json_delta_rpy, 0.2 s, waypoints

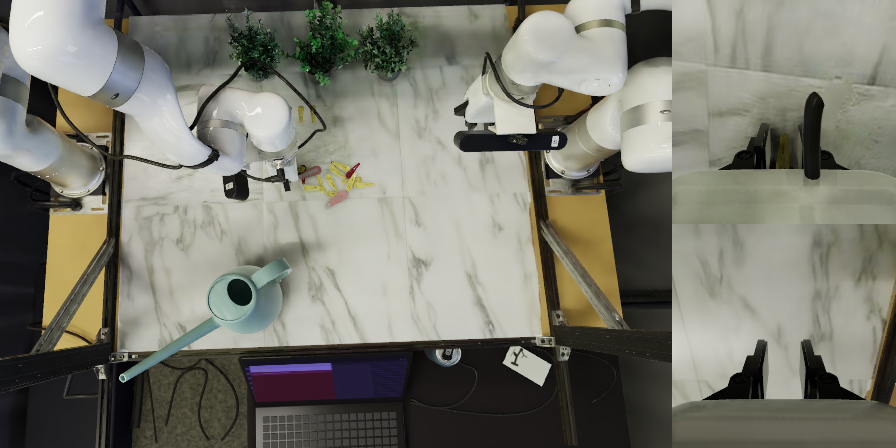R 31 -304 126, 0 0 -100, -1 -100 0, 25. L -17 87 15, 0 0 -100, 99 12 0, 23. Camera -310 -8 967, 17 -1 -98, -4 -100 0

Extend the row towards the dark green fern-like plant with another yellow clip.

{"right": {"position": {"x": -0.1, "y": 0.0, "z": 0.0}, "grip": 0.27}, "left": {"position": {"x": -0.1, "y": 0.1, "z": -3.3}, "rotation": {"roll": 0.1, "pitch": 0.0, "yaw": -0.1}, "grip": 0.00}}
